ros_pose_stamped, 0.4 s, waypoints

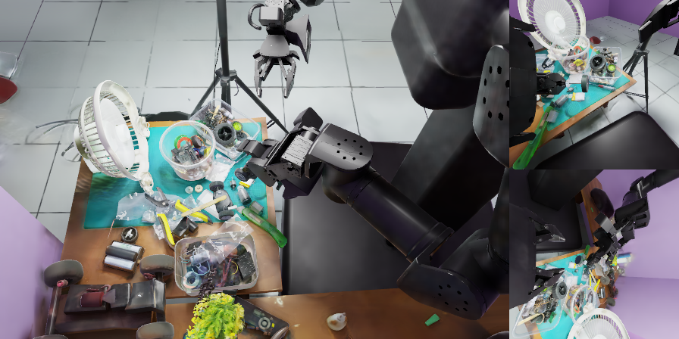R 232 -194 165, 15 86 -50, 96 -24 -13, 55. L 303 -23 97, 47 -36 -81, -66 47 -59, 1. Camera 318 470 889, -3 -53 -85, -100 6 0
right_pose: {position: {x: 0.2319, y: -0.1939, z: 0.1649}, orientation: {x: -0.701, y: -0.507, z: -0.360, w: 0.350}}
right_gripper: {position: 0.0554}
left_pose: {position: {x: 0.3031, y: -0.0233, z: 0.0974}, orientation: {x: -0.433, y: 0.846, z: -0.282, w: 0.131}}
left_gripper: {position: 0.0006}

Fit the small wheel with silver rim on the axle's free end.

right_pose: {position: {x: 0.2259, y: -0.2208, z: 0.1569}, orientation: {x: -0.655, y: -0.551, z: -0.396, w: 0.333}}
right_gripper: {position: 0.0562}
left_pose: {position: {x: 0.2918, y: -0.0261, z: 0.0818}, orientation: {x: -0.527, y: 0.808, z: -0.228, w: 0.130}}
left_gripper: {position: 0.0000}
